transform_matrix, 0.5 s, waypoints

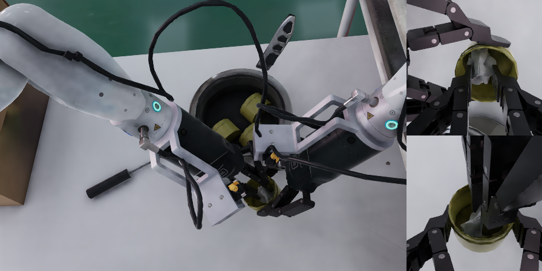R 336 1 92, -15 56 -82, 99 6 -14, 61. L 343 2 107, -7 -54 -84, -42 78 -47, 22. Camera 149 -2 701, 44 17 -88, 8 -99 -15
right matrix: 0.025 0.988 -0.150 0.336 0.827 0.064 0.559 0.001 0.562 -0.138 -0.816 0.092; gripper: 0.061
left matrix: -0.903 -0.422 -0.073 0.343 -0.319 0.777 -0.542 0.002 0.286 -0.466 -0.837 0.107; gripper: 0.022

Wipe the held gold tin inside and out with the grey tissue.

right matrix: 0.027 0.988 -0.150 0.336 0.825 0.063 0.562 0.002 0.565 -0.139 -0.813 0.093; gripper: 0.050
left matrix: -0.820 0.567 -0.078 0.340 0.515 0.671 -0.534 0.006 -0.250 -0.478 -0.842 0.105; gripper: 0.011
